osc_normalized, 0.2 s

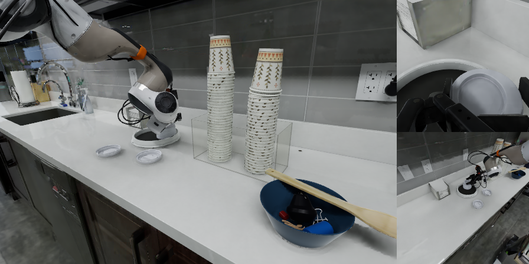R 787 132 82, 59 68 -43, 76 -66 0, 80. Camera 130 -571 358, 75 57 -34, 59 -80 -5

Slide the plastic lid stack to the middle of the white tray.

[-0.026, 0.027, 0.010, 0.000, 0.000, 0.000, -0.75]
